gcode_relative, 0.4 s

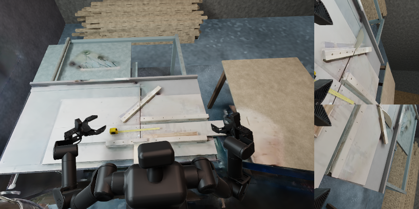R 372 -433 237, 74 32 -59, 41 -91 1, 108. L 452 346 174, 62 -72 -31, -76 -64 -4, 101. Camera -137 3 1248, 55 -4 -84, -6 -100 0

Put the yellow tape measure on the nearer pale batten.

T2 G91 G1 X-13.5 Y2.7 Z-31.4 A0.7 B1.5 C-16.4 S94.5
